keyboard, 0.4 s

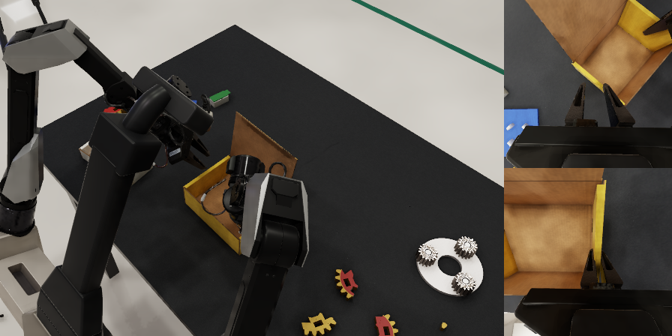R 15 925 609, 22 93 29, 69 6 -72, 9. L -111 852 760, 63 78 -3, -12 6 -99, 30. Camera 964, 0 76 65, 100 0 0

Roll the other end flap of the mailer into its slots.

R> x9 L> a1 r9 w8 i5 e14 l5 x1
